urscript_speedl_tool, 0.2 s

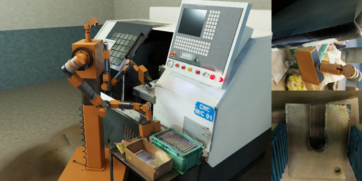R 117 972 1527, 10 98 -16, -87 1 -50, 38. L 125 637 1937, 52 36 -77, -3 -90 -44, 67. Camera 1004, 0 34 94, 100 0 0

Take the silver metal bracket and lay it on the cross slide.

speedl(in_tool([-0.001, 0.008, -0.249, 0.34, -0.62, 0.04]), a=5) # right
rq_move(255) # right
speedl(in_tool([-0.189, 0.063, 0.115, -0.55, -0.47, 0.65]), a=5) # left
rq_move(58) # left
